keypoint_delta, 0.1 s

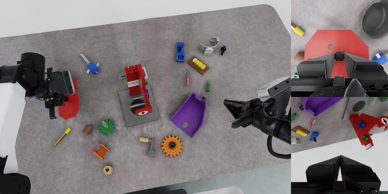R 226 486 186, -52 58 62, -85 -34 -40, 0. L -301 637 262, 7 98 17, -17 -16 97, 18. Camera 748, 0 92 39, 100 0 0

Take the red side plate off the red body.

R500500500499500500499500500 L483513497469506469462499503
